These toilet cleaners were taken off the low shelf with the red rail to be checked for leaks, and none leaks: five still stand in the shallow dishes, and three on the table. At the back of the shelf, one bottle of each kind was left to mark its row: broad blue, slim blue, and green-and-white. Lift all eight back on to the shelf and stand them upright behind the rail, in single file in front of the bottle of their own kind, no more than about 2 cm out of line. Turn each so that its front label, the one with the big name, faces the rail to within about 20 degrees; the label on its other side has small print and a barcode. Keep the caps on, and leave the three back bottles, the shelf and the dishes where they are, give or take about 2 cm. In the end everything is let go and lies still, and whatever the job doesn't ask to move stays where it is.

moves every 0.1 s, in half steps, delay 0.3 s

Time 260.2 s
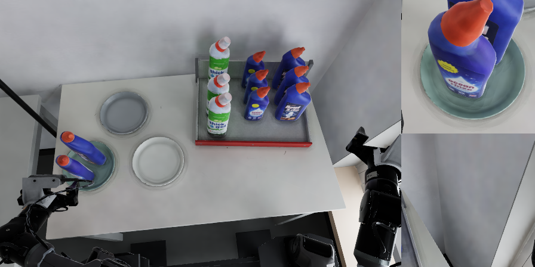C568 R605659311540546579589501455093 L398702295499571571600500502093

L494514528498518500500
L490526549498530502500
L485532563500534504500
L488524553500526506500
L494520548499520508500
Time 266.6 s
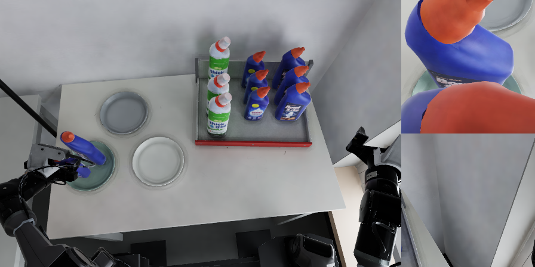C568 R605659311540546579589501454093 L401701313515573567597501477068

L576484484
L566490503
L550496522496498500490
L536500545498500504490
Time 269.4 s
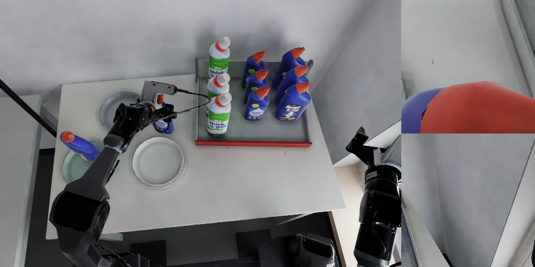C568 R605659311540546579589501454093 L467710360518582554597494476068

L501422538536506505490
L499422538536506505490
L499424538536506505490
L497428534532506507490
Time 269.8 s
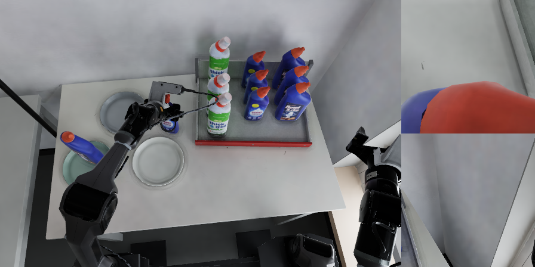C568 R605659311540546579589501454093 L470714362517582554597495478068

L498442526526504504490
L499462516516502503490
L499484508508502501490
hold
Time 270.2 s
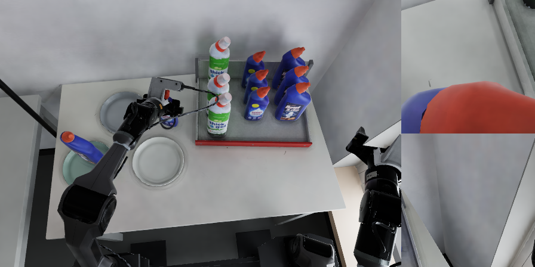C568 R605659311540546579589501454093 L470708365517577562597498476068

L500520502
L502538500
L502540498
L500544498
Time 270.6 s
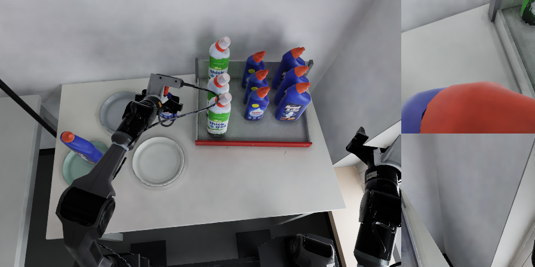C568 R605659311540546579589501454093 L470705367517574566597500475068

L500546498
L500544498
L500542498
L500538498
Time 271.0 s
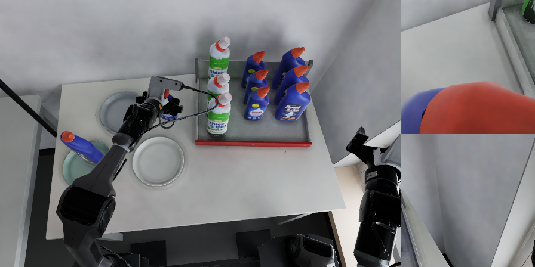C568 R605659311540546579589501454093 L470708367517573567597500474068

L500534498494498502490
L500536498
L500536496
L500532496
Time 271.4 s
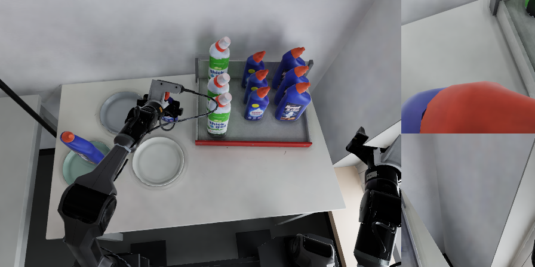C568 R605659311540546579589501454093 L470712367517573566597500474068

L500526496
L502522496
L502518496
L500518496
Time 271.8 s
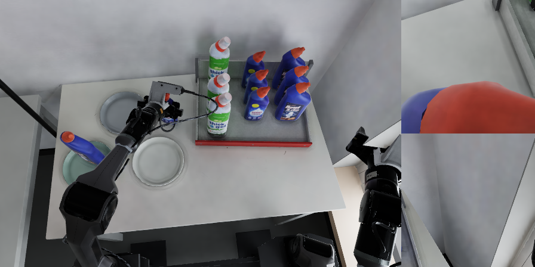C568 R605659311540546579589501454093 L469714367516573566597501475068

L500518496
L500516496
L500512496
L502506498
hold
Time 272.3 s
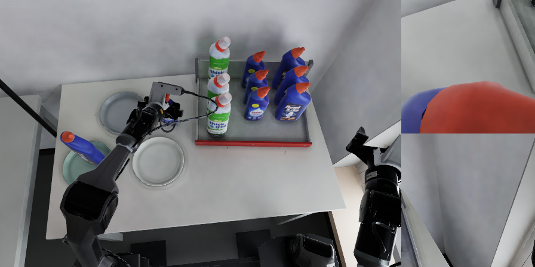C568 R605659311540546579589501454093 L469716367516574565597501475068

hold
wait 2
L500500500500500500527
L500500500500500500527
L498502500500500500521
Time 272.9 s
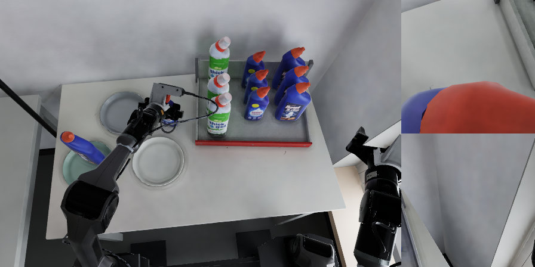C568 R605659311540546579589501454093 L469717367516574565597500475068

L496512494
L497516492494500502500
L497516492494500502500
L495514492494500504500
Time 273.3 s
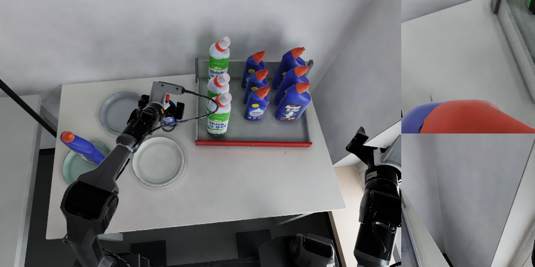C568 R605659311540546579589501454093 L470715368517572567597500475093

L493504481496500502500
L490492473500500500500
L488472455506500498500
L484452445510500497500
L488450451523502494500
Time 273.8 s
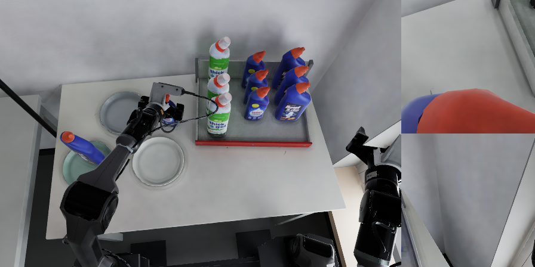C568 R605659311540546579589501454093 L470716367517573566597500475093

L491458463531504490500
L495480482535504489500
L498494494535504487500
L494502500533504489500
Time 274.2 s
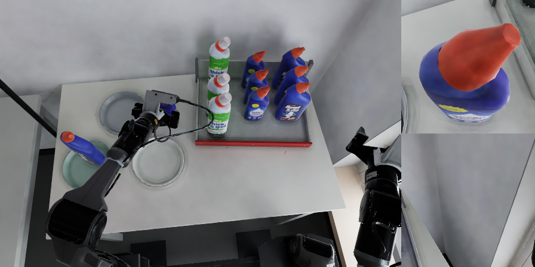C568 R605659311540546579589501454093 L467709357518569570597500475093

L490504499533506489500
L484508495531506488500
L485512491531508488500
L485514489529512488500
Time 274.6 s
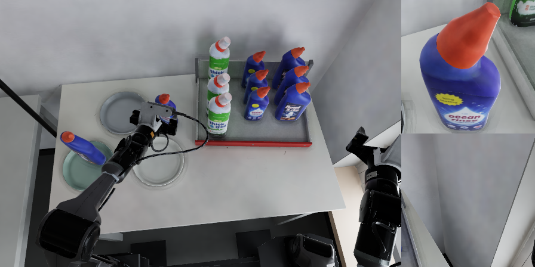C568 R605659311540546579589501454093 L467708354524556579596499472093

L487516489527514490500
L493516493519510491500
L495520494515510493500
L492520495515510493500
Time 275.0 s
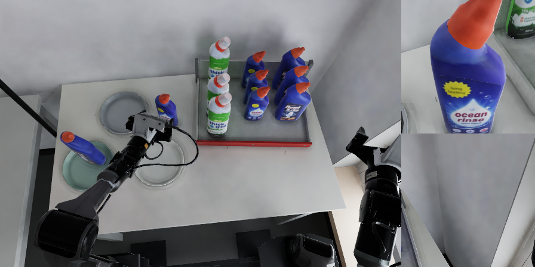C568 R605659311540546579589501454093 L464710352531540586594499467093

L490520495515512493500
L494518498510508495500
L494516496509508493500
L492516495511508493500
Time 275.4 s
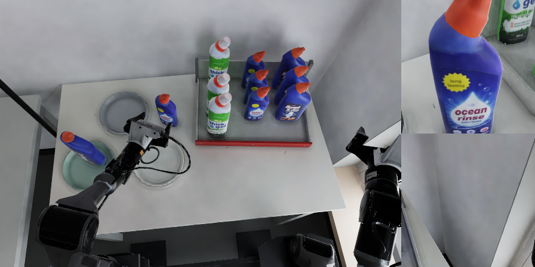C568 R605659311540546579589501454093 L462712350537532587592500460093

L491518493513510491500
L493516493511508491500
L494512498506504495500
L496508500
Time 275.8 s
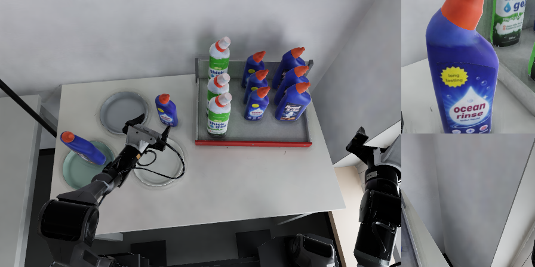C568 R605659311540546579589501454093 L462713349543526587589501455093

L496510504
L494510504
L494510504
L496508502
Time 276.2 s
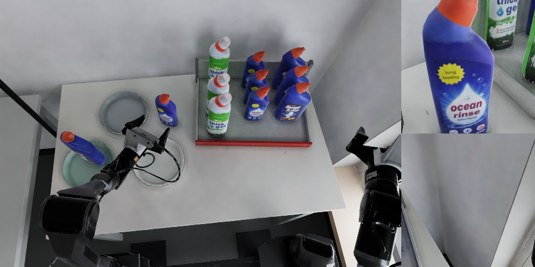C568 R605659311540546579589501454093 L462713348546522586588501452093

L496504502
L496502502
hold
hold
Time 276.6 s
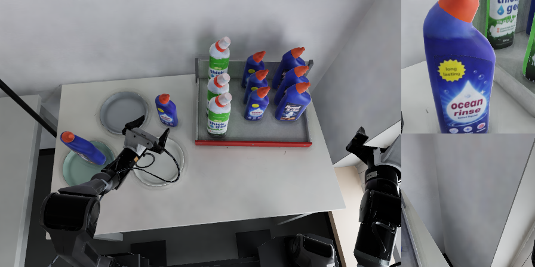C568 R605659311540546579589501454093 L461714348547522586588500452093

hold
hold
hold
L507500515
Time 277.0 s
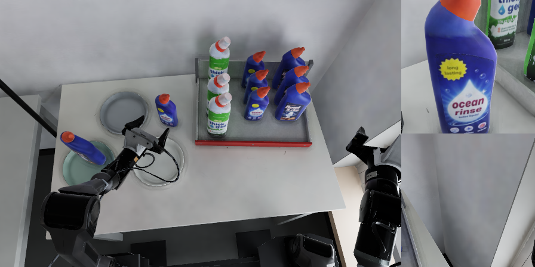C568 R605659311540546579589501454093 L461715348546522586588500453093

L514500531
L524502554
L529502563502500500500
L528502550
L527500542
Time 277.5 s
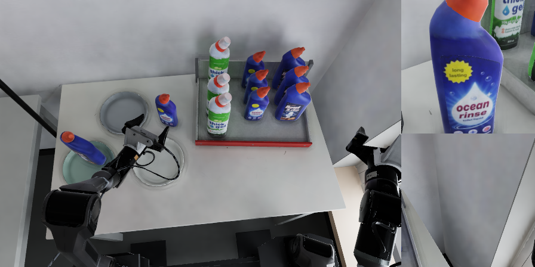C568 R605659311540546579589501454093 L461715351545521587589500454093

L525498536
L525496534
L522494530
L520492524
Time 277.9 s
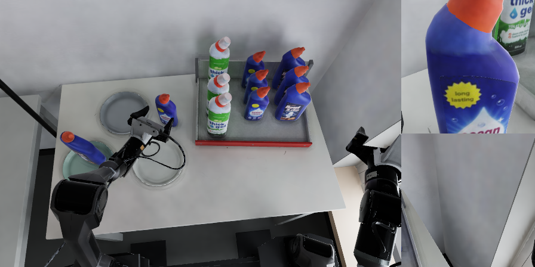C568 R605659311540546579589501454093 L464717358545521587589500454093

L518492520
L517490517
L517490517
L516488519
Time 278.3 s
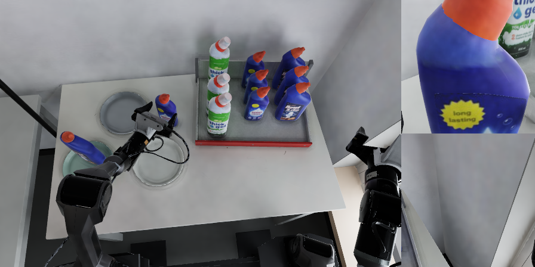C568 R605659311540546579589501454093 L467718363545522587589501454093

L517488517
L515486511
L511484507
L510482505
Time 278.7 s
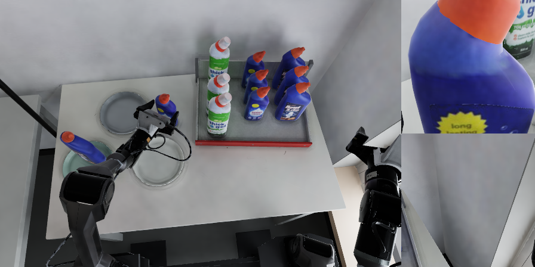C568 R605659311540546579589501454093 L468719365545522587589501454093

L510482503
L508482503
L508482503
L508482503
L506484502
L504486500
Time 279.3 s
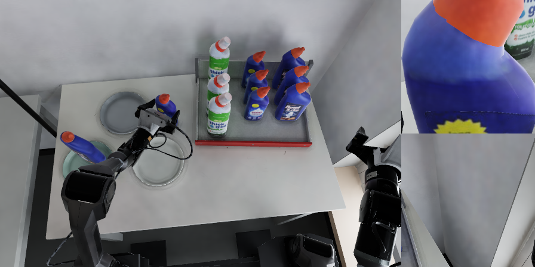C568 R605659311540546579589501454093 L469720367545522587589501454093

L502488500
L500494500
hold
hold
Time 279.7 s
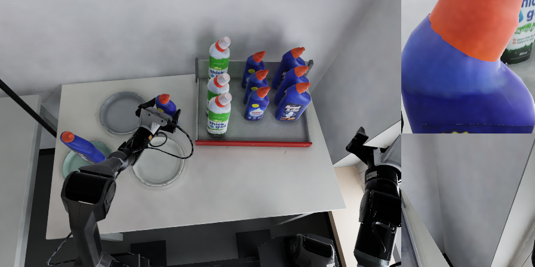C568 R605659311540546579589501454093 L469718367545522587589500454093

hold
L500500500500502498460
L500500500500502498460
L500500500500500500465
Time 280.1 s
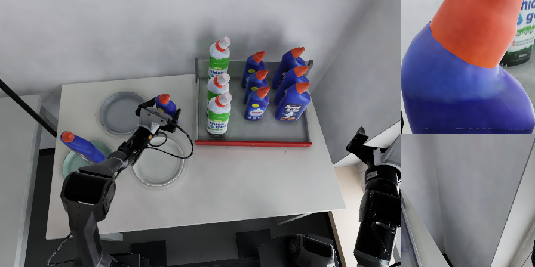C568 R605659311540546579589501454093 L470718367545521587589500454093

L502500498500500500478
L500500500500500500478
L498500500500500500478
L500486500
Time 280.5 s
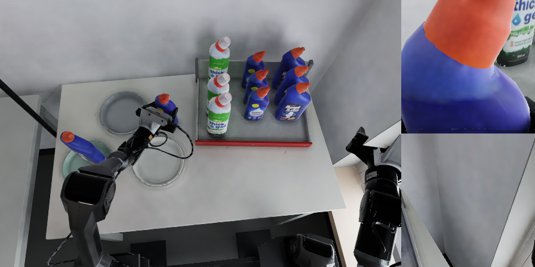C568 R605659311540546579589501454093 L470717367546521586588500453068

L502470500
L504446500502500498490
L504424500
L506416502508500497490
L507412507512502495490
L507426507514502495490
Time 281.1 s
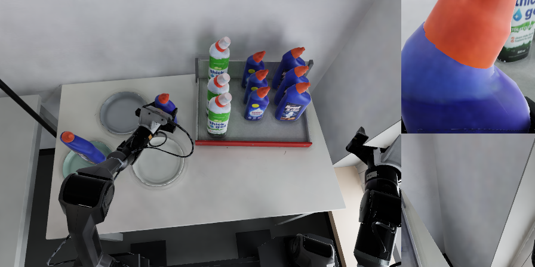C568 R605659311540546579589501454093 L469717366545526586589499454068

L507442507514502495490
L507452507512502495490
L505456506512502495490
L505456506512502495490
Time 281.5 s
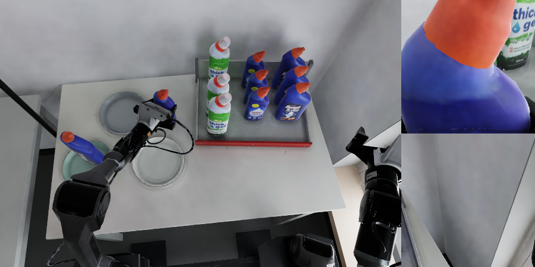C568 R605659311540546579589501454093 L469711366544526586589499454068

L507454507512502495490
L505458506512502495490
L506468504510502497490
L504482502506500496490
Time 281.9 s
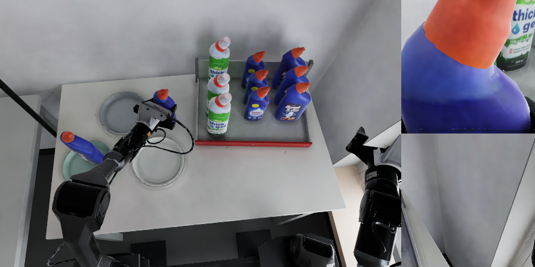C568 R605659311540546579589501454093 L469711366544526586589500454068

L502494500
hold
hold
hold
